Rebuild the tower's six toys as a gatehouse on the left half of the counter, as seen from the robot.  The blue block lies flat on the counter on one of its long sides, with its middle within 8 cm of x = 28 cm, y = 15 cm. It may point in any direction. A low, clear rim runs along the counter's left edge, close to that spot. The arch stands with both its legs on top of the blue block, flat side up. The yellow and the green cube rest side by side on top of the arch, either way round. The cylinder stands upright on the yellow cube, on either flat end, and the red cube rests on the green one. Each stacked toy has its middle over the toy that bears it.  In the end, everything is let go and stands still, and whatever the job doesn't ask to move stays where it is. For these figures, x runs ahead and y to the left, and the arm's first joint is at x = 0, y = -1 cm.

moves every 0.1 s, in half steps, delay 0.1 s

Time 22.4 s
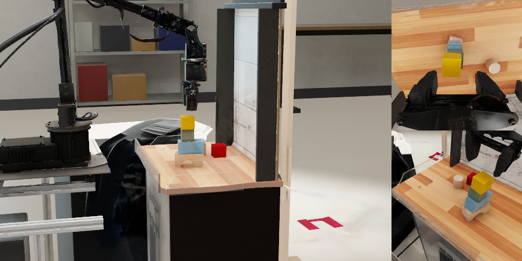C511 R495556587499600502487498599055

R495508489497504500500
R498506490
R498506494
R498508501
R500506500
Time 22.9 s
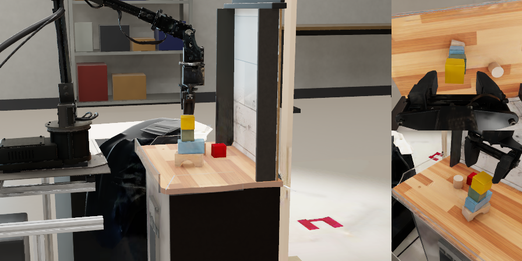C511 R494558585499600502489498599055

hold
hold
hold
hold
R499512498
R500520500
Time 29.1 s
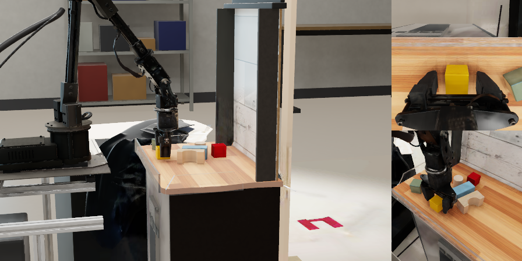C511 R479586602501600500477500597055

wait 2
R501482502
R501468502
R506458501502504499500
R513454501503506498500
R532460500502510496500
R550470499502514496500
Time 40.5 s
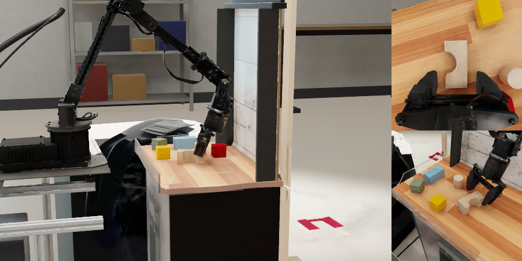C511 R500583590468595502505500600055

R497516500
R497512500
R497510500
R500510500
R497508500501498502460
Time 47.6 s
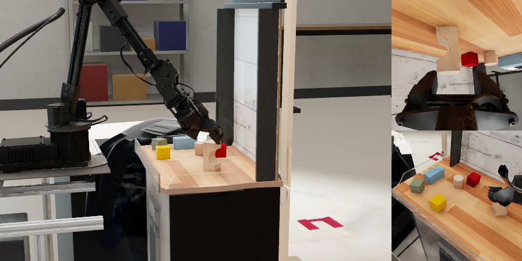C511 R505571579537563568414495551055

R505492504465480510500
R504494502465480510500
R506494501465478510500
R506492501466474507500
R505492504469472505500
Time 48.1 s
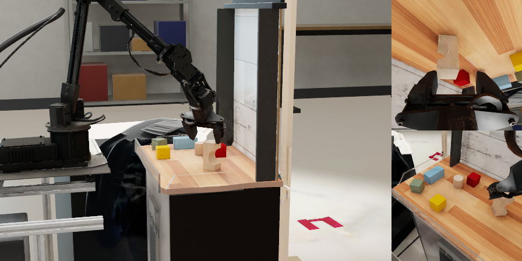C511 R505572578516585551407495537055

R505492504471472503500
R504492502471470503500
R503494505471468503500
R503496505472470502500
R502496503474468501500
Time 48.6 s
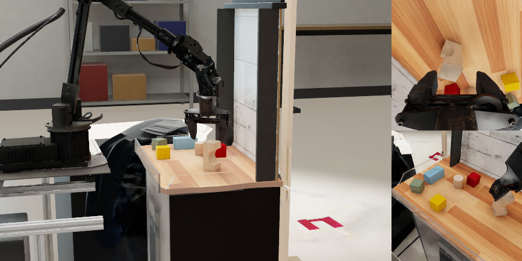C511 R505571578503596529401499513055

R504494502476468500500
R505494504474466498500
R504494502475466496500
R505494504477464494500
R507494503475464493500
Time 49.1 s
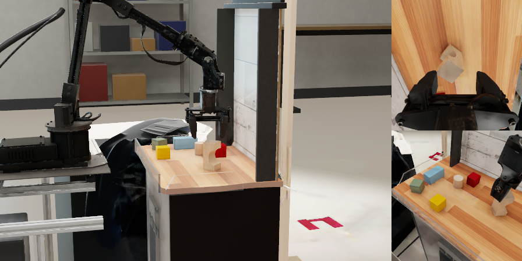C511 R505571578497600508401498486055

R505494504477464492500
R505494504479464490500
R506494501478464489500
R505492504478464486500
R503494505478466486500
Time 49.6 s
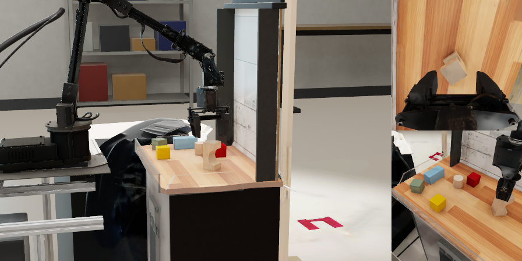C511 R506571577503599489409498458055

R504492502479466483500
R505492504480466482500
R505492504479468480500
R506492505478468479500
R503492505478472476500
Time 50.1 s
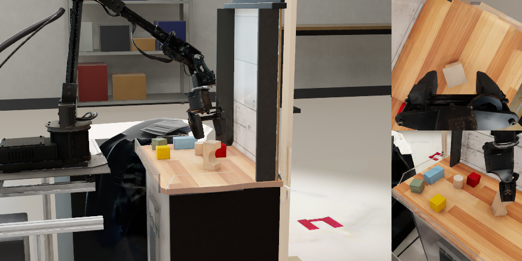C511 R507571577521594473425498434055

R505492507479474473500
R505492507478476472500
R505492507478478472500
R503492508478482472500
R502494510478486469500
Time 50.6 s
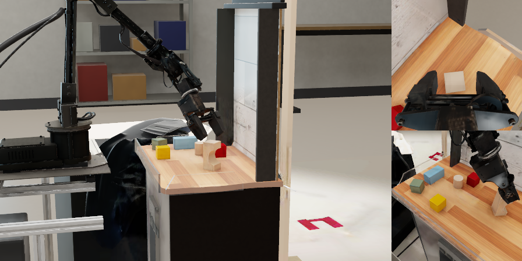C511 R508570576547578460437499423055

R502500510483490475500
R500508510487492485500
R500508500493496493500
R498512497
R499510496
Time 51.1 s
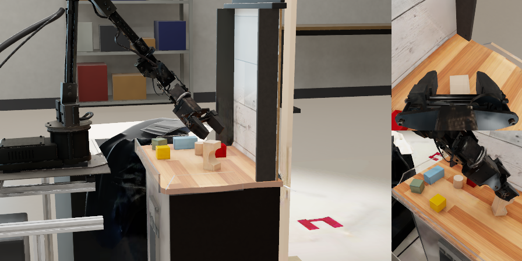C511 R508569577563564456441502419055

R499506496
hold
hold
hold
hold
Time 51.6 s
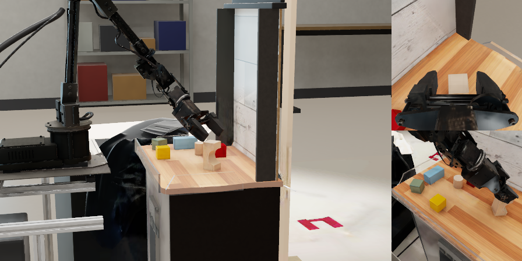C511 R508570577563564456442502419055

hold
hold
R500512500
R500522500
R500518500
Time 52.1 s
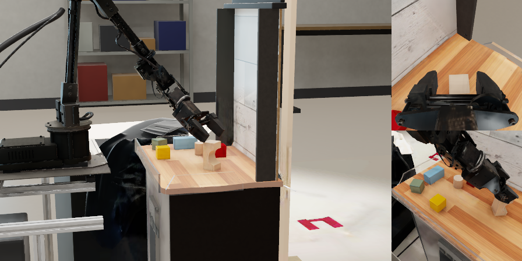C511 R508571577564563456442502419055

R500516500
R500516500
R500516500
R500514500
R500514500
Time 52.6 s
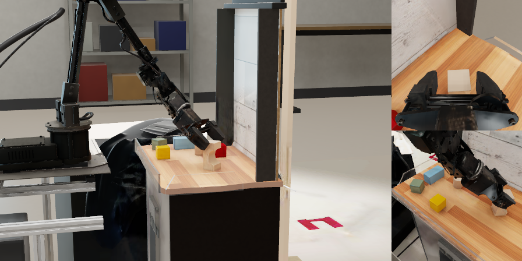C511 R509575577564563456442502419055

R500512500
R498510501
R500508500
R500506500500500500460
R500504500500500500460
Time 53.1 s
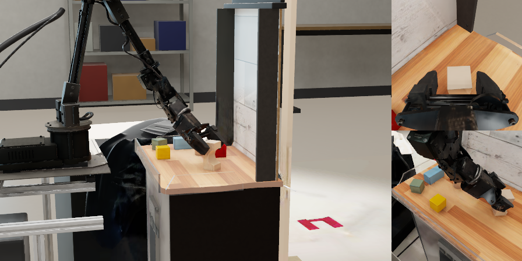C511 R509578577564564456442502419048

R501502502500498500460
R500500500500500500472
R500500500500500500472
R501500502500500500471
R500484500
R500468500
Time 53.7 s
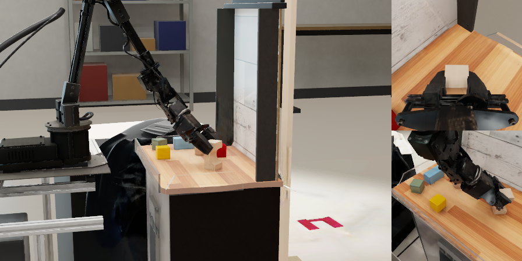C511 R509578577564564456443501418029

R500458503508502509490
R501454504516504516490
R504456509524512517490
R506462513527518518490
R503468518526522516490
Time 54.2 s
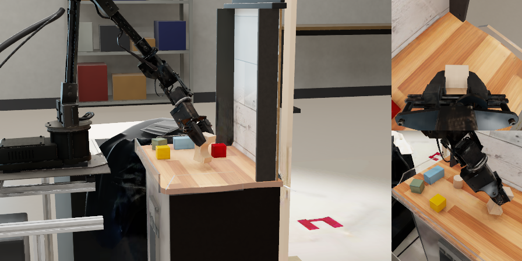C511 R504573578547578460440494420029

R498470521523526516490
R495472528520528515490
R494476533522528514490
R491480540521528512490
R490484541520532511490
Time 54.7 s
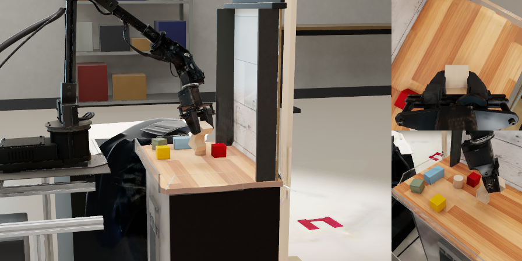C511 R502569583523591467422497437029

R489488547518532509490
R488490550519532506490
R488492550518532505490
R487496548518534505490
R487498548518534505490
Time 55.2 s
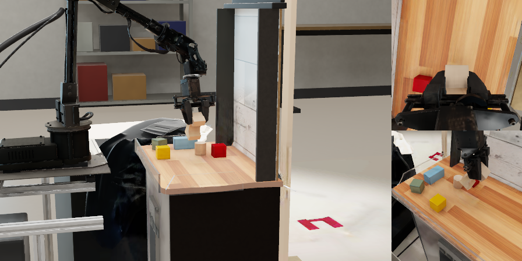C511 R498566593509597476407500464029

R487496548517532503490
R486498546517532503490
R486498546517534503490
R486498544516536501490
R488498542516534499490
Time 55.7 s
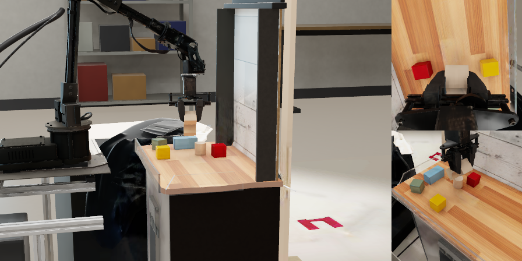C511 R494566602500599488400500497029

R490500541516534499490
R489500540516534499490
R489500537515534497490
R489500537515534494490
R491498536514534493490
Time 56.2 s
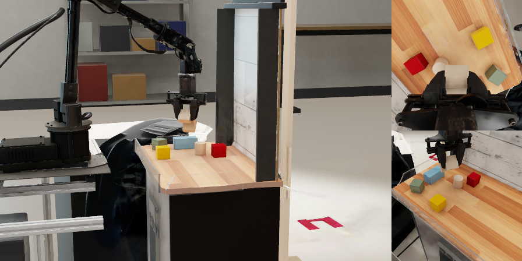C511 R492567611500600499405500530029

R488500532515534494490
R490502531515534494490
R492500530514536493490
R492496530515534490490
R489496530514534488490
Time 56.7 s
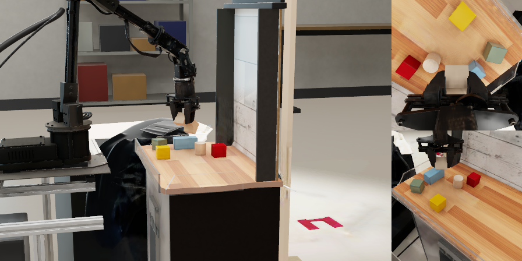C511 R490570617506600507421500561029

R491496528514534488490
R491496526512530486490
R493496525513530484490
R493496522513530484490
R493496522512528482490
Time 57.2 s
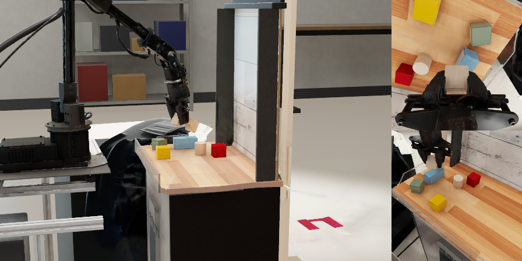C511 R488571622519597513447499585029

R495496521511528480490
R495496521511526478490
R492496520510524476490
R492496520509518472490
R493496522510514469490
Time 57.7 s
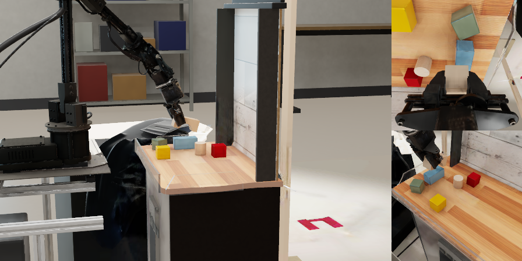C511 R488572624542590509476501597029

R492500520509508467490
R491502518508502465490
R490514514502496482490
R492520510499494496490
R495516503
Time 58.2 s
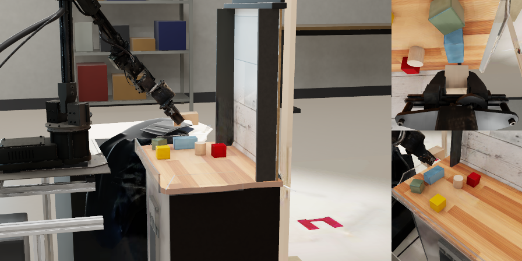C511 R488571628565575512484498599029

R497514502
R498512504
R498512501
R501510502
R503512498
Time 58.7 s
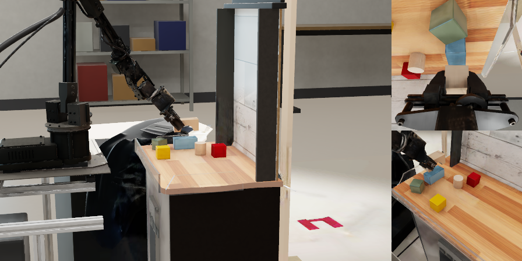C511 R489575627566575511485499599029

R503510498
R502506499
hold
hold
hold
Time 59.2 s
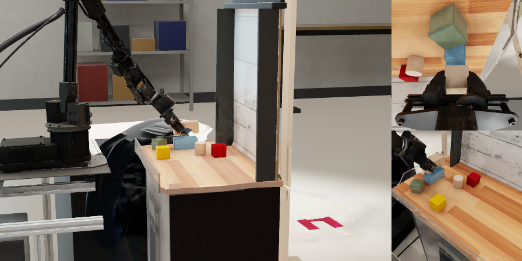C511 R488576628565575512483500599029

hold
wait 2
R500506500
R500512500
R500510500
R499512498
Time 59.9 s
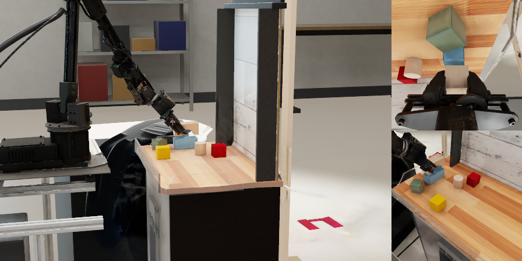C511 R489577628566575512483499598029

R499514498
R499510498
R500504500498500501527
R499506498500500503527
R499506498500500503522
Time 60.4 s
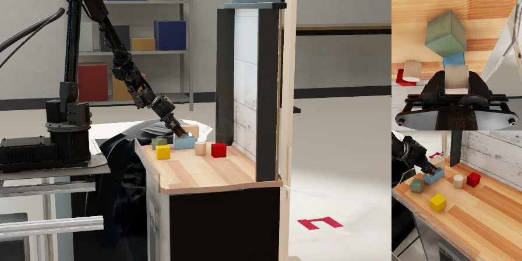C511 R489579628566574513482499598042

R499502498498500501505
R500500500
hold
R500484500
R500468500
R501444502
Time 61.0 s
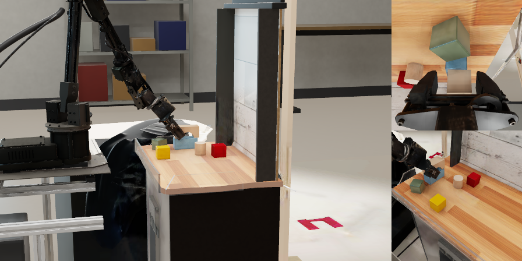C511 R488580627563577511481502598055

R504424502506502501500
R497434485504504512500
R494450467502506520500
R489476446500506524500
R487492436500506524500
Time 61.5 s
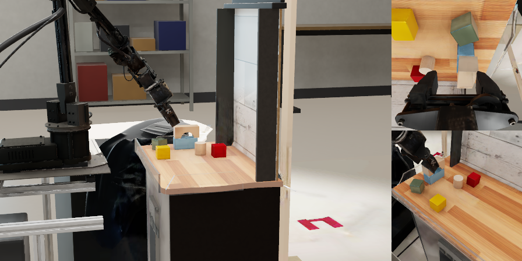C511 R484570622551586509478502597055

R494496456500508514500
R491504460499508516500
R484514455496502525500
R484518453496504529500
R486518456496504529500
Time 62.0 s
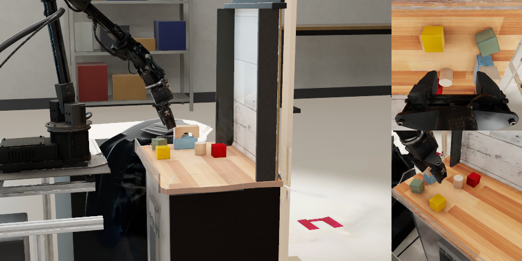C511 R482571612535594507478501598055

R488516462495504531500
R490516468493502529500
R496508483499502516500
R494512487498500518500
R492512489497498524500
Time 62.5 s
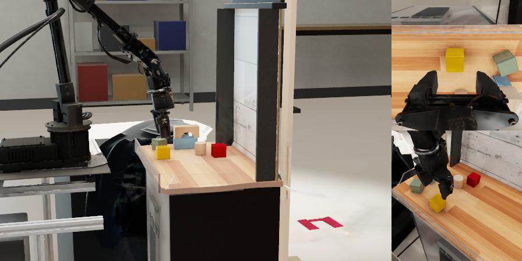C511 R479575603515599503477501597055

R497508492498500518500
R502508499500498510500
R501510502500496510500
R500508503500498510500
R499508506
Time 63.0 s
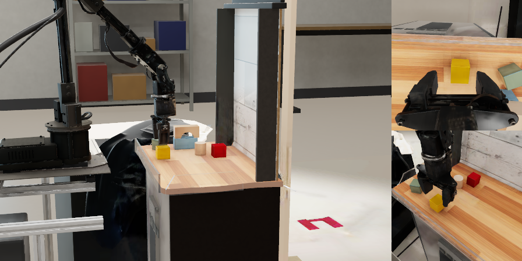C511 R478578601502600499474501596055

R497510509
R497508509
R499502508
R500498507
R500498507
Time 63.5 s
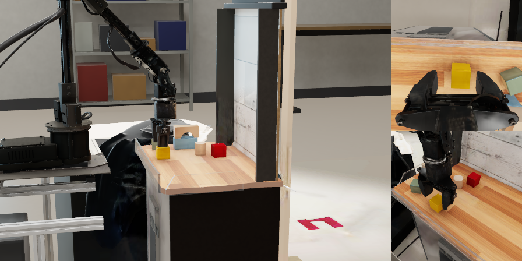C511 R477580601499600498474502597055

R500498507
R500498507
R500498507
R500498507
R501500504
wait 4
R505510504502508499500
R509518506502516499500
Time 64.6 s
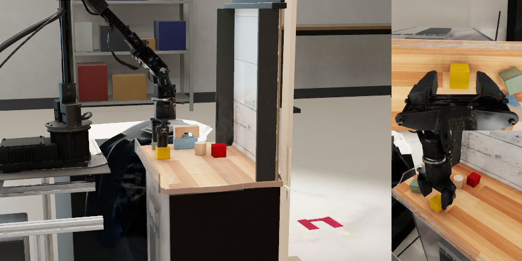C511 R477580601499600499476500597055

R505516504498512501500
R503514500
R500514500
R500514500
R497514500
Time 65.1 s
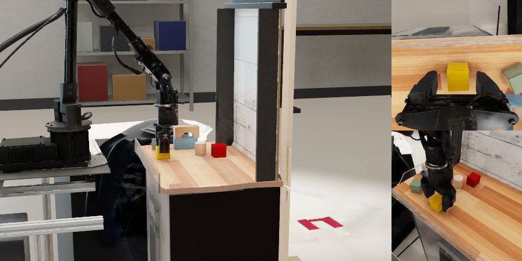C511 R478584602499600500482500598055

R497516500
R497512500
R496510498
R497508500
R497506500500500500460
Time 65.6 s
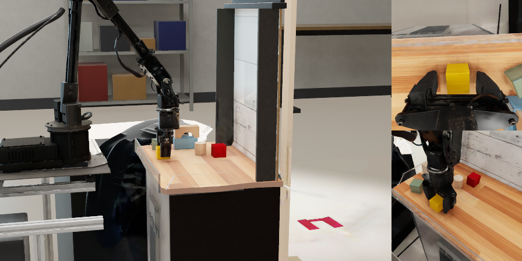C511 R479586602500600500482500598055

R497504500500500500460
R494502499500500500460
R497502500500498500473
R497502500500498500473
R497502500498500501473
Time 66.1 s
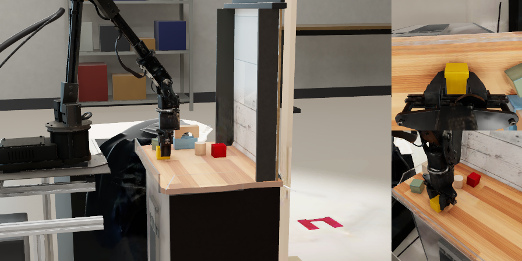C511 R479587602501600500482500598028

hold
R496502501
R494502499
R496502498
R497502500
R494502499
R494502499
R494502499
R494502499
R494502499
R496502498
R497502500
hold
R496502498
R496502498
R496502498
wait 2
R497486500
R497470500
R505444511
R514424520
R532424543505500494490
R543436558504498495490
R541454562
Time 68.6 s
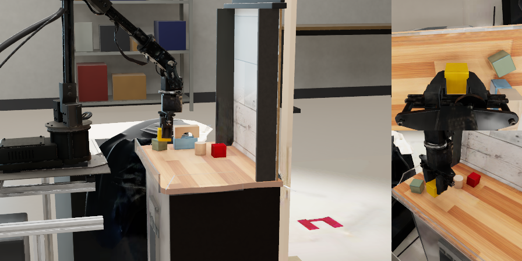C511 R481575607498600500483500599028

R537470560
R531484552
R529490545
R526494541
R523498537
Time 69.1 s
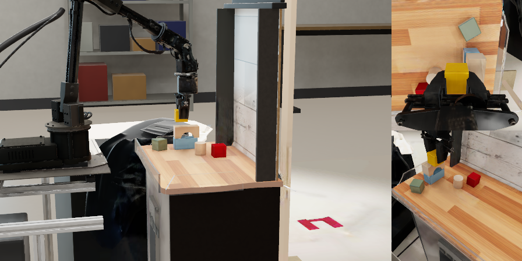C511 R491567621500600502482498598028

R520500532
R518500529
R510500515
R509502513
R512502514
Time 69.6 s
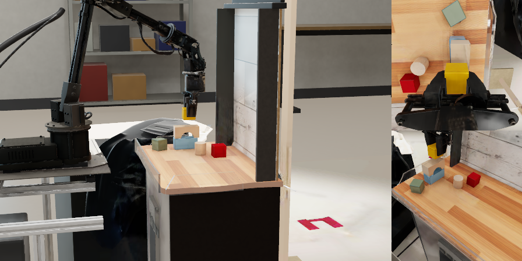C511 R495568628500600501482499598028

R508502511
R503506505
R501508502
R504506502
R503506498
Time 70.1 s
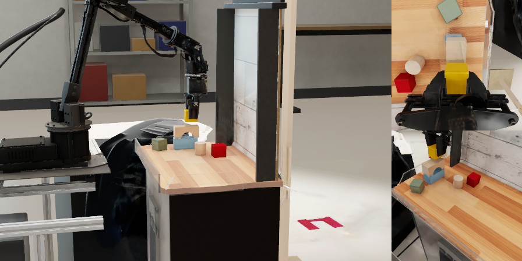C511 R496569630499600501481499598028

R504508492
R505506489
R504502492
R505500497
R505498497
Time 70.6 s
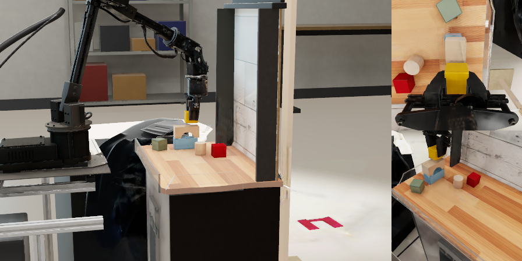C511 R496570630499600501481499598028

R505498497
R503500498
R503498498
R503498498
R505498497
R505498497
R503498498
R503500498
R503498498
R505498497
R505498497
R503498498
R504498499
R503498498
R505498497
R505498497
R503498498
R503498498
R503498498
R505500497
R505498497
hold
R507504493
R510506490
R511506488
R509506489
R506508491
R502508496499502498529
